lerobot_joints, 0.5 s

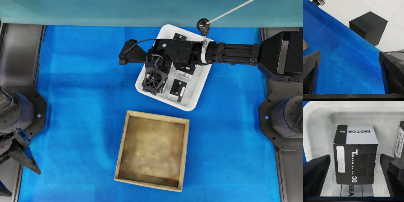R joints -16 30 -5 0 66 5, 129 -15 56, 1 0 -100, 93 -37 1, 61. L joints -50 -55 59 0 30 0, -198 298 246, -63 -54 -56, -65 76 -1, 70. Camera -161 6 800, 28 0 -96, 2 -100 1
{"right_j1.pos": -16.3, "right_j2.pos": 29.9, "right_j3.pos": -4.7, "right_j4.pos": 0.4, "right_j5.pos": 65.8, "right_j6.pos": 5.2, "right_grip.pos": 86, "left_j1.pos": -49.5, "left_j2.pos": -55.5, "left_j3.pos": 58.6, "left_j4.pos": -0.1, "left_j5.pos": 30.5, "left_j6.pos": 0.3, "left_grip.pos": 100}

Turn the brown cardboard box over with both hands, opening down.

{"right_j1.pos": -14.6, "right_j2.pos": 24.4, "right_j3.pos": -5.9, "right_j4.pos": 0.3, "right_j5.pos": 71.4, "right_j6.pos": 6.8, "right_grip.pos": 87, "left_j1.pos": -44.5, "left_j2.pos": -47.2, "left_j3.pos": 63.3, "left_j4.pos": 6.4, "left_j5.pos": 24.2, "left_j6.pos": -8.0, "left_grip.pos": 96}
